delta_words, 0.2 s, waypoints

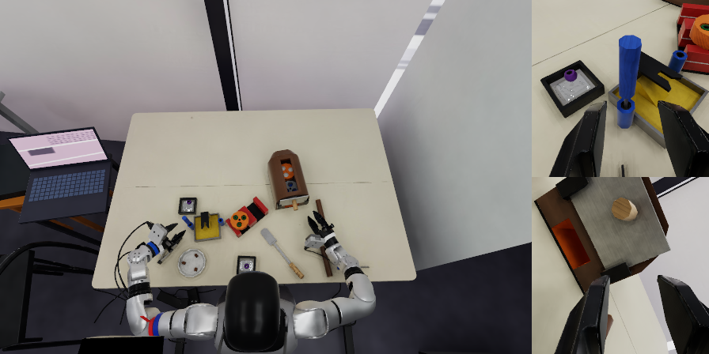R 168 982 310, -50 3 87, 39 -89 25, 35. L -317 967 259, 56 43 71, 79 -1 -61, 37. Camera 1069, 0 90 43, 100 0 0

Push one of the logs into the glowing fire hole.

R right 3 up 9 away 1 tipnear 8 cw 10 tipleft 12 open 1 L right 0 close 1
